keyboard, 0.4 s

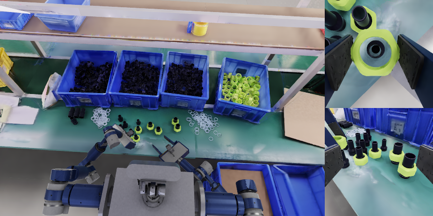R 14 1108 475, -65 26 72, 74 -1 67, 85. L -168 1151 504, 25 94 23, 67 1 -74, 47. Camera 1246, 2 84 55, 100 -3 0

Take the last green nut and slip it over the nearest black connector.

L> a1 f4 s1 x5
